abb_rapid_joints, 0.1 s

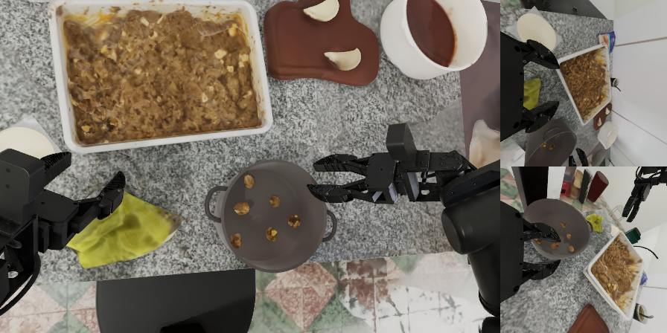R joints -9 -49 12 -129 -22 72 59, 350 -168 135, 6 64 -77, 85 -44 -30, 45. L joints 12 28 29 -143 56 89 -9, 365 249 168, 57 -44 -69, -37 -89 27, 82. Camera 302 204 852, 9 -31 -95, -3 -95 31
T_ROB_R: MoveAbsJ [-9.4,-49.2,11.7,-129.2,-21.8,72.5,59.1], vmax, fine, tool0;
T_ROB_R: g_MoveTo 44.6;
T_ROB_L: MoveAbsJ [11.9,27.7,29.4,-143.3,55.9,89.1,-9.2], vmax, fine, tool0;
T_ROB_L: g_MoveTo 81.6;

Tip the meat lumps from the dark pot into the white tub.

T_ROB_R: MoveAbsJ [-11.2,-53.5,9.1,-122.0,-26.3,74.0,68.3], vmax, fine, tool0;
T_ROB_R: g_MoveTo 45.1;
T_ROB_L: MoveAbsJ [1.6,38.7,19.5,-123.0,98.9,88.9,25.0], vmax, fine, tool0;
T_ROB_L: g_MoveTo 68.3;
